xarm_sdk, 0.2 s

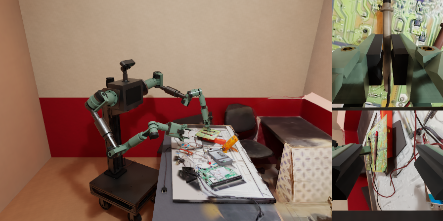R 700 -98 160, 44 79 -43, -1 -48 -88, 50. L 760 184 100, 26 5 -96, 20 -98 0, 8. Base. Head 0 40. Camera 1279 -1437 874, -47 81 -34, 87 50 0
right.set_servo_cartesian([700.0, -97.6, 160.0, -116.2, -11.7, -23.8])
right.set_gripper_position(567)
left.set_servo_cartesian([759.6, 184.0, 100.0, 179.9, -15.7, 11.7])
left.set_gripper_position(87)
base.move(0.0, 0.0, 0.0)
head.move(0.0, 39.9)

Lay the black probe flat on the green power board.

right.set_servo_cartesian([700.1, -97.6, 160.3, -116.2, -11.8, -23.8])
right.set_gripper_position(585)
left.set_gripper_position(0)
